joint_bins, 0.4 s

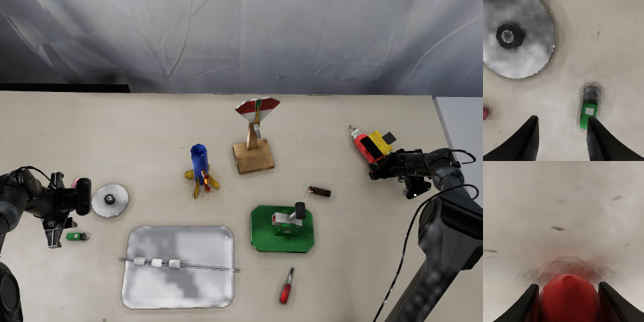R joints -28 136 -92 42 41 96, 487 -446 20, 48 23 -85, -44 90 -1, 42. L joints 16 98 -57 -10 50 104, 305 350 91, 12 -8 -99, -99 -12 -11, 33. Camera -4 -3 926, 48 -5 -88, -2 -100 4

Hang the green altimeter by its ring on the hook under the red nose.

128 128 128 128 128 128 0 128 133 132 140 125 131 83
